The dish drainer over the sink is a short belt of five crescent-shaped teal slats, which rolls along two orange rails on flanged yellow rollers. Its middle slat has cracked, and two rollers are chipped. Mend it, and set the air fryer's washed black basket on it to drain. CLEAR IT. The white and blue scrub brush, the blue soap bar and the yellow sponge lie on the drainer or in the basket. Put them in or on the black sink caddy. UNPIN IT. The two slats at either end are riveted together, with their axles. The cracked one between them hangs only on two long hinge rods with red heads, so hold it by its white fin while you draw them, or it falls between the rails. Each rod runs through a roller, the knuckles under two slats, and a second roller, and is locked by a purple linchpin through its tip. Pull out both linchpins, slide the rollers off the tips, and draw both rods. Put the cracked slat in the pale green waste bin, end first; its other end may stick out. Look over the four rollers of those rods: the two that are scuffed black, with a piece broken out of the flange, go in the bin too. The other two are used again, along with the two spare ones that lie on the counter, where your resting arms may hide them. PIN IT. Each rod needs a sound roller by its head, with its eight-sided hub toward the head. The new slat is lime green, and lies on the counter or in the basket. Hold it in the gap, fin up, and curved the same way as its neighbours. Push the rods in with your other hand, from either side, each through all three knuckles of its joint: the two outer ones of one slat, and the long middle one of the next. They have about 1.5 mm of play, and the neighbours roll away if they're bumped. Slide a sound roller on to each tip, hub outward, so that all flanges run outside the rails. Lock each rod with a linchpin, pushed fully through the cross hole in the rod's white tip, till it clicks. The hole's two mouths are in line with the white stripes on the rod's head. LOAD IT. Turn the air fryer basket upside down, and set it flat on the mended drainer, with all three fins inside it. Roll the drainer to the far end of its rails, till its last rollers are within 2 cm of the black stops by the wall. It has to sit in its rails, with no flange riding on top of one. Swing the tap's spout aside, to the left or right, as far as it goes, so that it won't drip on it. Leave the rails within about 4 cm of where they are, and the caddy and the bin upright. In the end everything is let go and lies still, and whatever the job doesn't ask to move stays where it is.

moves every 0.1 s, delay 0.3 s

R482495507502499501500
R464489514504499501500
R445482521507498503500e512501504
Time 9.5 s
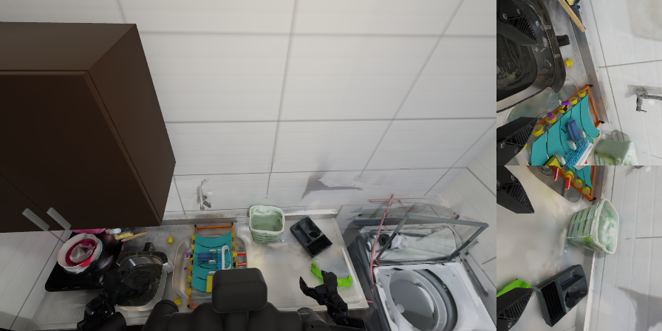C546 R582779349479558578596499526103e573737217 L386780346528560575593503463104e423760237

R437480523508497504500e521503509
R432481522507495503500
R432480523508496503500
R430477525509496504489e541523541
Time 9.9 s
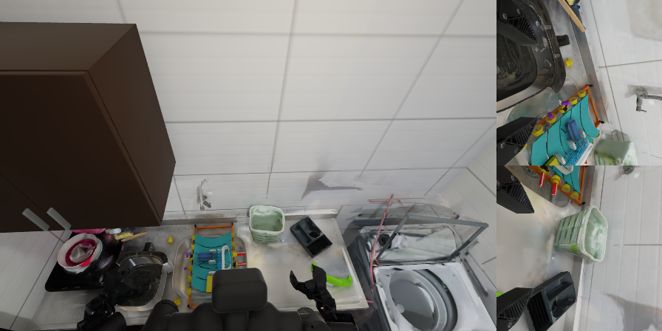C546 R568775356479552582597498526103e575738219 L386780346528560575593503463104e423760237

R429479523508495504489e530534552
R430479523508495504480
R431477524508496504484
R432477525508496504478
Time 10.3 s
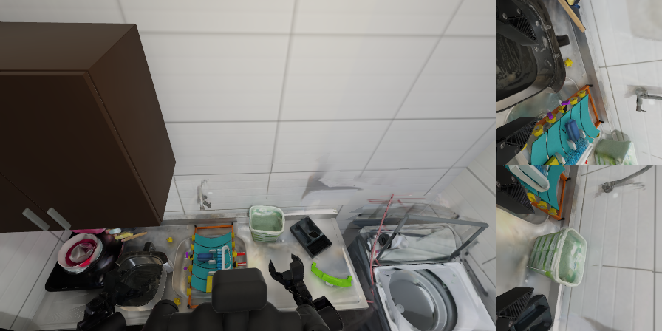C546 R540767367474542587596498529097e585748234 L386780346528560575593503463104e423760237

R431475526509496504484
R432476525509496504479
R431477524508496504486
R433478524508497504484e465517557
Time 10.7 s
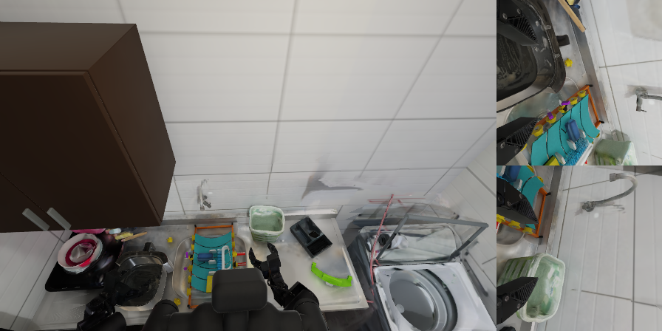C546 R515759377470531590595499532073e581764256 L386780346528560575593503463104e423760237

R433478524508497504490e466511555
R434478524508497503491
R434477524508497503495
R435478523508497503500
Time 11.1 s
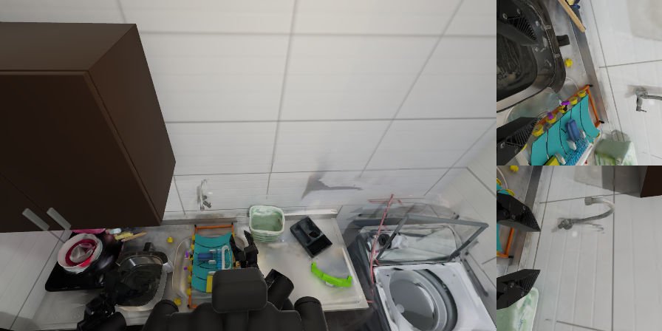C546 R492752386466521592594500534057e569772275 L386780346528560575593503463104e423760237

R437480523508497503500e468492546
R448484519506498503500e477490542
R460486516505499501500
R478492508503499500500
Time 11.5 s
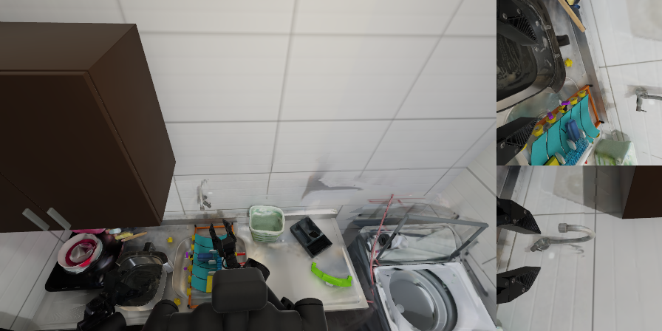C546 R464743397462508592593501538050e553773294 L386780346528560575593503463104e423760237

R492497502
hold
hold
hold
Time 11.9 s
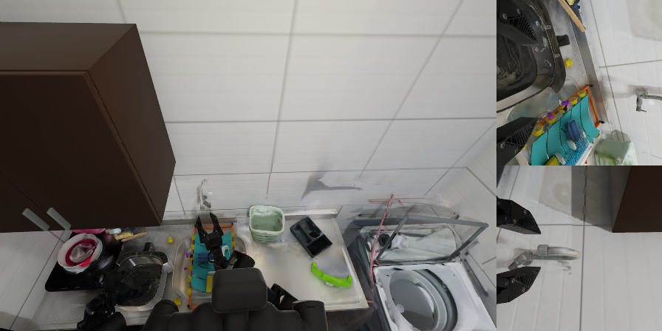C546 R454739401461503592592500539050e547770304 L386780346528560575593503463104e423760237

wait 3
R494499515500500501485
R488499530500499501485
R490497532501500500482e501484536
R494494525501500500489e501485530
R496496513501500499493
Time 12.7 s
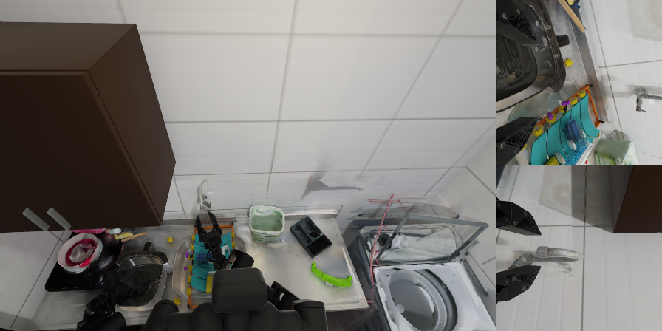C546 R451741406460504591592501540040e548768309 L386780346528560575593503463104e423760237

R499498505
R503500502500498500493e513493514
R506499504500497500494e521491517
R515496509502496499495
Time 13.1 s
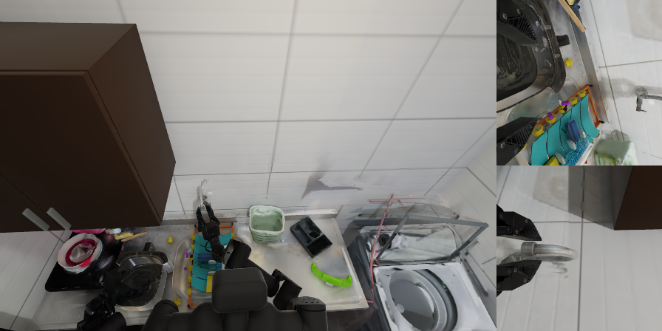C546 R450739413460503592592500540029e549764318 L386780346528560575593503463104e423760237

R518495509502495500500
R524496513501495500500
R525496515501495500500e533489511
R525496517501496500500e533487512
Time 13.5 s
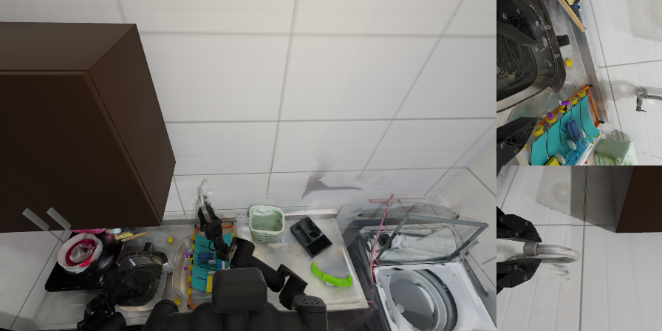C546 R452740414453504588588501547024e557761322 L386780346528560575593503463104e423760237

R524496518501495499500
R521497518501495500500
R523497521501496500500
R521498521501495500500
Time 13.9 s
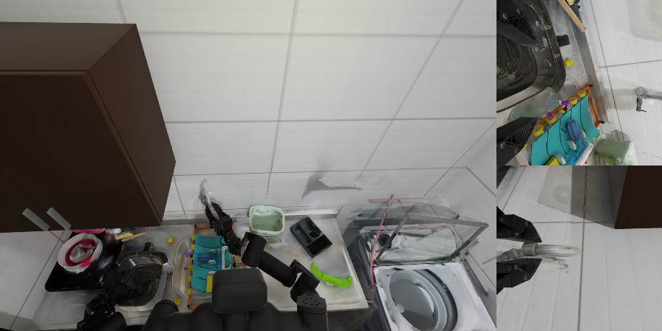C546 R459740417443504582582501557024e569758324 L386780346528560575593503463104e423760237

R521498523501495500500
R520499524500495500500
R518499524500495499500
R517498526501496499500
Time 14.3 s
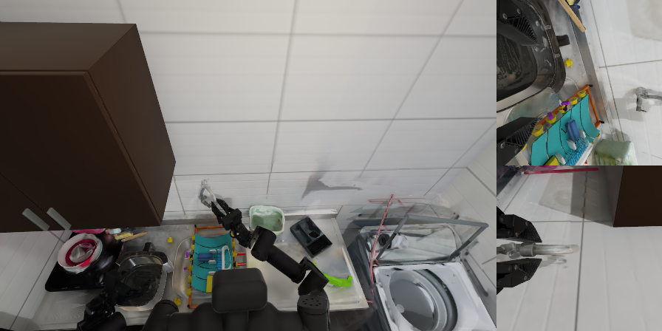C546 R465739424436503576576501564024e576754326 L386780346528560575593503463104e423760237

R515498526501496500500
R513498526500495500500
R512499526500495500500
R511498527500496500500
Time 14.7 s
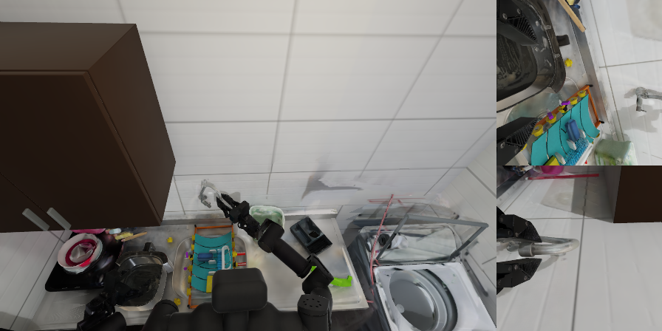C546 R470739431428503570570501572024e579750329 L386780346528560575593503463104e423760237

R509498525500496500500
R507498523500497500500
R505498522501498500500e488495509
R504498520501498500500e488496508
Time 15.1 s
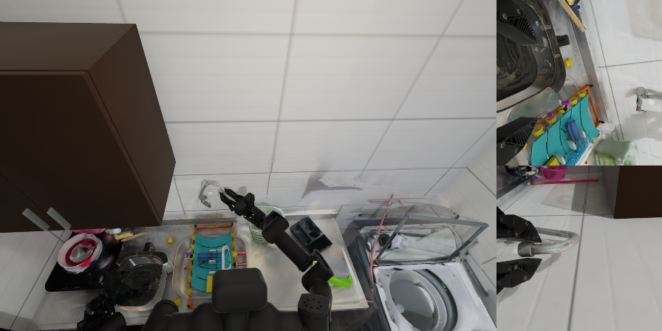C546 R472740439423503564564501577024e578747333 L386780346528560575593503463104e423760237

R503498519
R504498513
R503498506
R503498503
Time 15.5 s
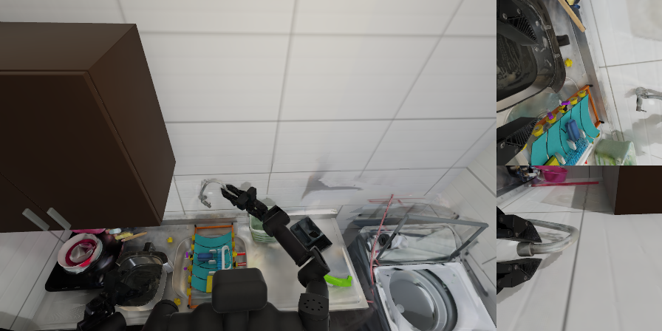C546 R473740446420503560560500580024e574745336 L386780346528560575593503463104e423760237

R503498503
R503498503
R503498503
R502498502
R501499501
R501499501
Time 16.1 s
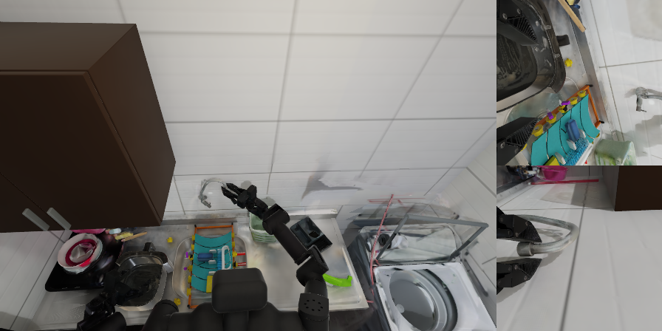C546 R473739447420503560560500580024e573744337 L386780346528560575593503463104e423760237

R501499501
R501499501
R501499501
R501499501
R501499501
R501499501
R501499501
R501499501
R500499500500500500505
R499500499500500500505
R513499488500500500512
R525499477500499500509
R522505476499498499509
R509510479498498498505
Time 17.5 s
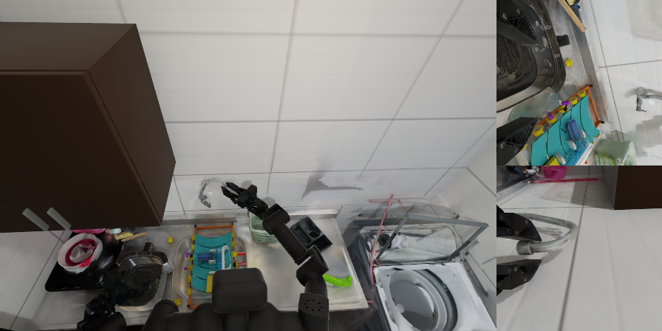C546 R475739447420503561561500580029e574744336 L386780346528560575593503463104e423760237

R493517467496494494500
R486524455494490490500
R481530444492488487500
R478534437491486486500
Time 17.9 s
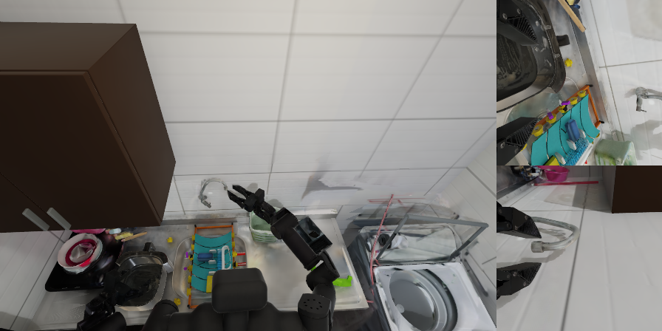C546 R482740439420507559559500580038e585745331 L386780346528560575593503463104e423760237

R476535436492485485500e506499497
R476537438493486485500e499501500
R474537441493486485511
R472541441493486484511
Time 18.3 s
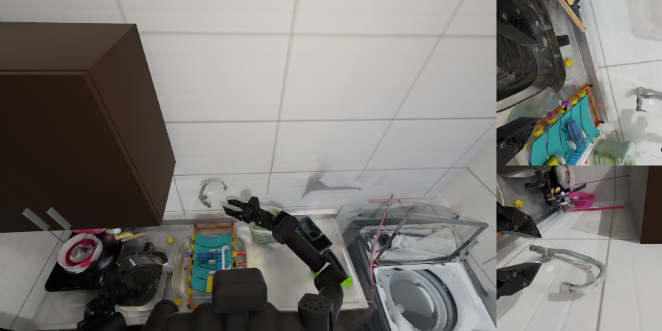C546 R476753418415529544546499589039e590743330 L386780346528560575593503463104e423760237

R470542445494486484520
R469545446494485484515
R469549453495485483518
R469551460496485483512e459501517
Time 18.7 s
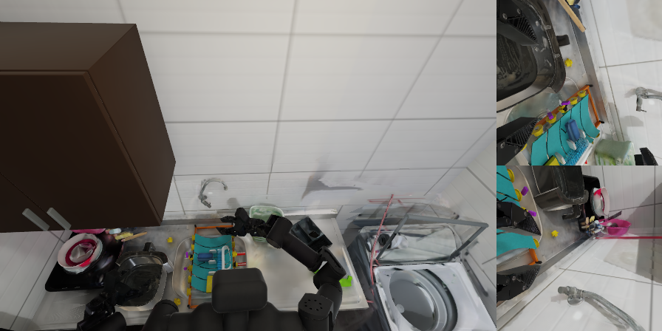C546 R467769398418551527531499595051e586741333 L386780346528560575593503463104e423760237

R467554470496486483510e451499518
R466555477496486483505
R473546486498488485500
R479537492499491488500
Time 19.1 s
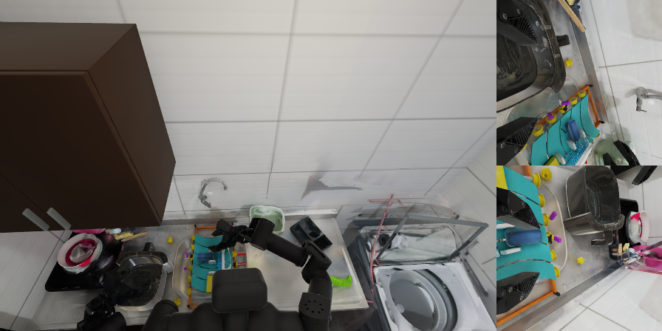C546 R455788385429570509512499599069e573740340 L386780346528560575593503463104e423760237

R489521494499495493500
R496509493499497497500
R500503493
R500504493
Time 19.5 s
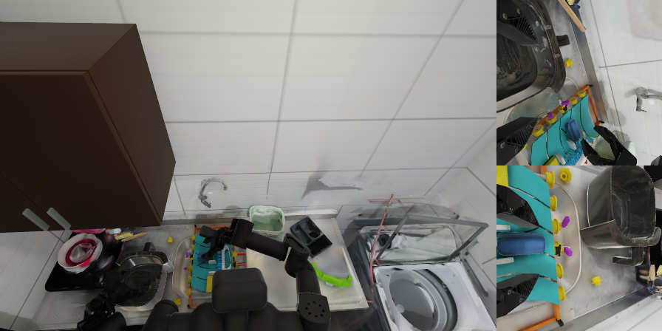C546 R446802383441580501501499600070e558737345 L386780346528560575593503463104e423760237

R499504493
R499503492
R499502495
R500501496
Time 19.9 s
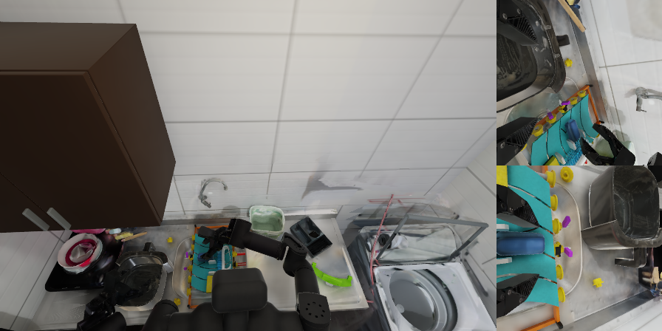C546 R446802383441581500500500600070e556736345 L386780346528560575593503463104e423760237

R500501497
hold
hold
hold
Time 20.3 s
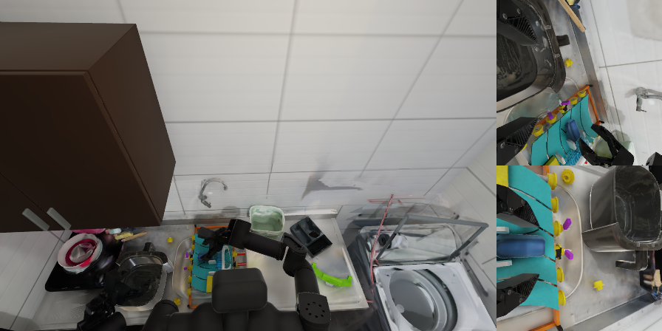C546 R446803382441581500499500600070e556737345 L386780346528560575593503463104e423760237

R501513497
R502525494499499501500
R503528494
R503524497
R499520500
R497521501
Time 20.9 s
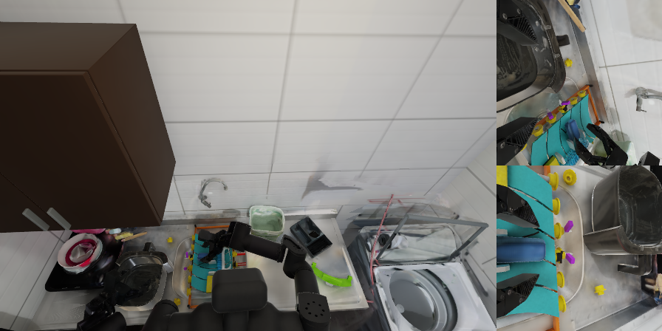C546 R446810379440580498498501600070e556739343 L386780346528560575593503463104e423760237

R498513500500500499460
R499505500500500499460
R499499501501500500460
R500499502501500500460
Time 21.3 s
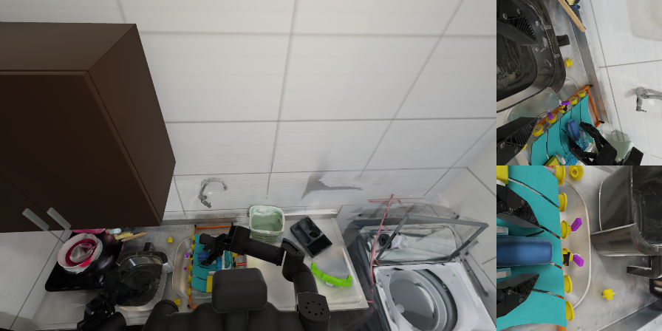C546 R446817379441581498498501600064e555742342 L386780346528560575593503463104e423760237

R500500501500500500460
R500500501500500500460
R501500501500500500460
hold
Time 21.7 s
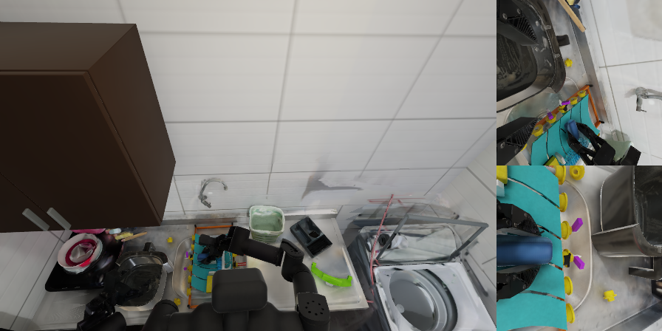C546 R446817379441581498498501600044e554742342 L386780346528560575593503463104e423760237

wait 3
R500483501500501500490
R500466501500502500490
R499455502501509501490
R501456502501515502490
R518469502500519502490
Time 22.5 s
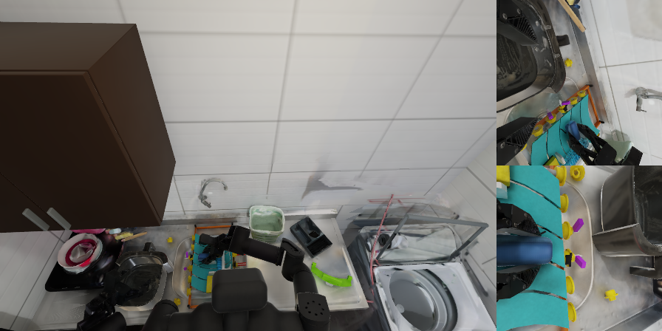C546 R447812379442581498500502600044e556741342 L386780346528560575593503463104e423760237

R533481504500521502490
R549491506499524501490
R556493505498526502490
R562495506498527502490
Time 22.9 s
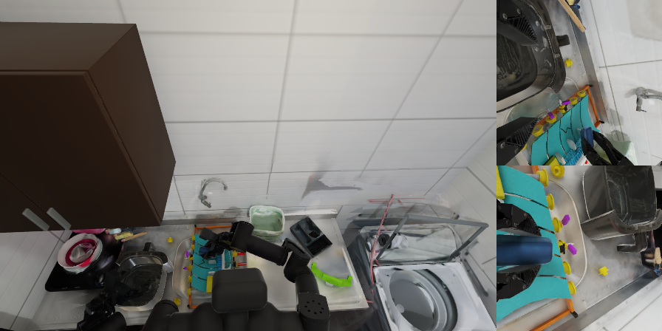C546 R452800382443581514522499597043e559744339 L386780346528560575593503463104e423760237

R564497507499528502490e520529459
R565498507499528502490e525519464
R573499512500529501490
R576501513499529501490
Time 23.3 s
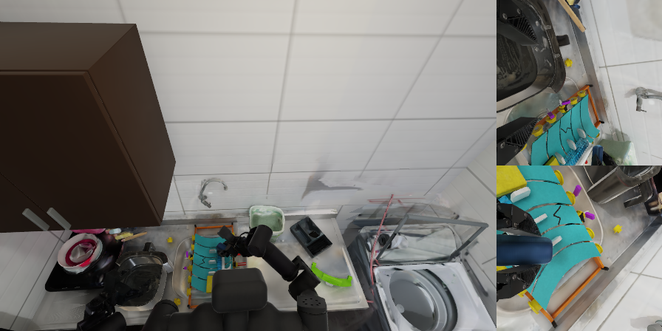C546 R478797384453581535559500581043e567759323 L386780346528560575593503463104e423760237

R571503508499528501490
R572504509499528501490
R569504507499528502490e526503469
R570504509500529501490e532498473
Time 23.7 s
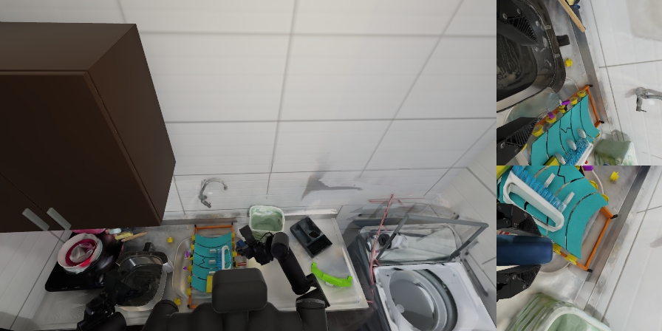C546 R504796389468580550584500555043e574765311 L386780346528560575593503463104e423760237

R573506508500528499490
R570506506499527500490
R570506507499527500490e512499481
R571507508500528500490e509499485
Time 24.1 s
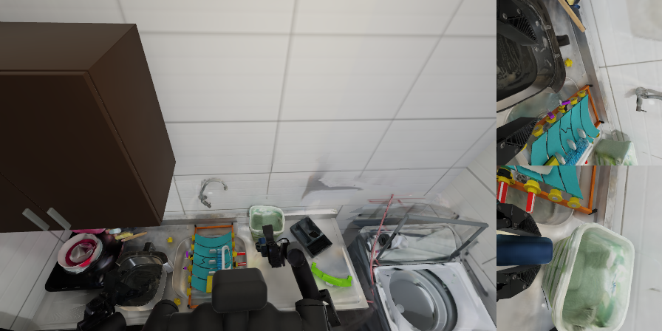C546 R536798393492580559599501512043e582767297 L386780346528560575593503463104e423760237

R572509508499528500490
R570511507499528501490
R569511509500528501490
R569512507500528500490
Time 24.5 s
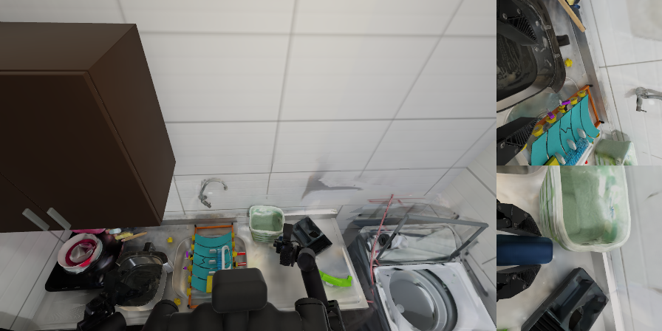C546 R561799396513580558597500478043e585767291 L386780346528560575593503463104e423760237

R569513508500528500490
R567512509500528501490
R566512509500527501490
R554509508500522501490
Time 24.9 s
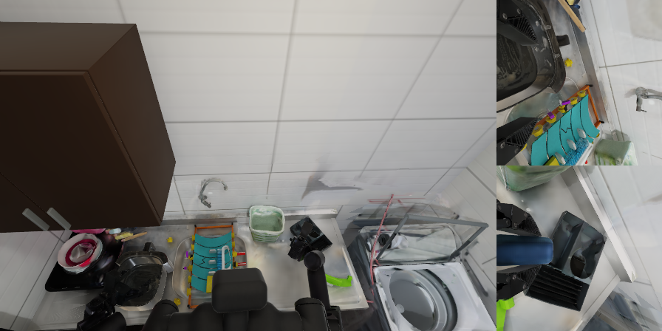C546 R594805400537580547578500437043e583768292 L386780346528560575593503463104e423760237

R543507507500518501490
R522503504500510501490
R506500502500503501490
hold
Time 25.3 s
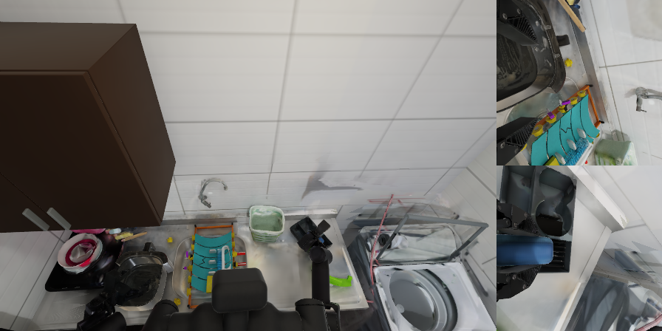C546 R617809402550580532554500416043e582767298 L386780346528560575593503463104e423760237

hold
hold
hold
R500510499
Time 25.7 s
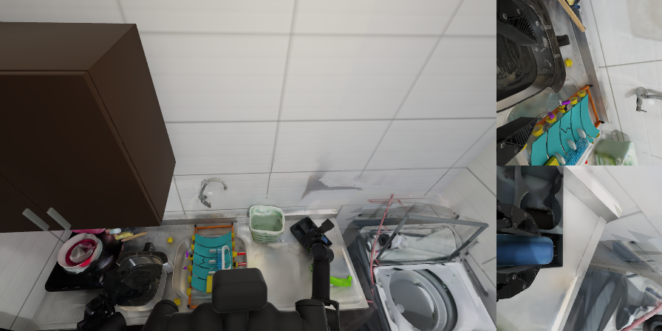C546 R618809403550581531552501414043e581766300 L386780346528560575593503463104e423760237

R500519498
R499525496
R498526497499501500490
R499516498499501500514
R498506499500500500512
R500500500500500500511
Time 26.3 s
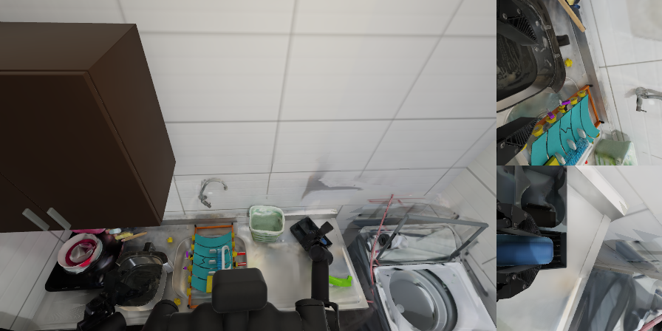C546 R619816402550581531551501414043e581767299 L386780346528560575593503463104e423760237

hold
hold
hold
hold
